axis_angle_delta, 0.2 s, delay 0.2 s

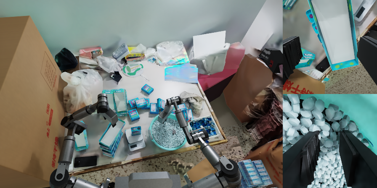R 520 -183 91, 1 0 -100, 74 -67 0, 24. L 405 223 339, 0 0 -100, -71 -71 0, 72. Camera -106 41 1398, 57 -3 -82, -3 -100 1

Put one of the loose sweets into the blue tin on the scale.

right position: 0.0 0.0 -0.4; rotation: -0.01 1.00 -0.08 0.3; gripper: 2.3
left position: 0.0 0.0 0.0
